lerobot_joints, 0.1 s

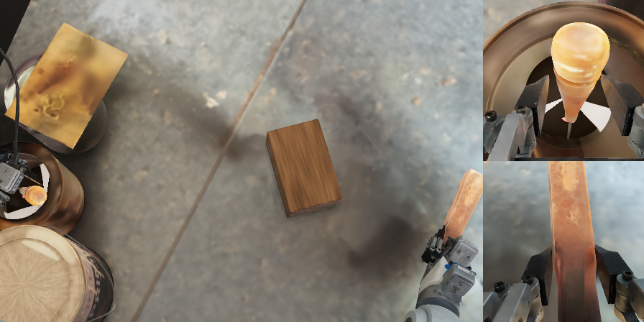R joints -82 67 22 86 33 -12 16, 429 -360 78, 74 -16 -65, -20 -98 0, 36. L joints -7 -4 91 -81 -14 -28 44, 228 466 170, -6 -42 -91, -99 11 2, 47. Camera 136 3 1329, 24 8 -97, 31 -95 0
{"right_j1.pos": -81.7, "right_j2.pos": 67.1, "right_j3.pos": 21.9, "right_j4.pos": 85.7, "right_j5.pos": 32.7, "right_j6.pos": -11.7, "right_j7.pos": 15.5, "right_grip.pos": 36, "left_j1.pos": -7.3, "left_j2.pos": -4.3, "left_j3.pos": 90.9, "left_j4.pos": -80.9, "left_j5.pos": -14.1, "left_j6.pos": -27.6, "left_j7.pos": 44.4, "left_grip.pos": 47}

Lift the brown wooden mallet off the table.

{"right_j1.pos": -82.2, "right_j2.pos": 66.7, "right_j3.pos": 22.5, "right_j4.pos": 87.3, "right_j5.pos": 32.8, "right_j6.pos": -11.8, "right_j7.pos": 15.8, "right_grip.pos": 0, "left_j1.pos": -7.3, "left_j2.pos": -4.3, "left_j3.pos": 90.9, "left_j4.pos": -80.9, "left_j5.pos": -14.1, "left_j6.pos": -27.6, "left_j7.pos": 44.4, "left_grip.pos": 48}
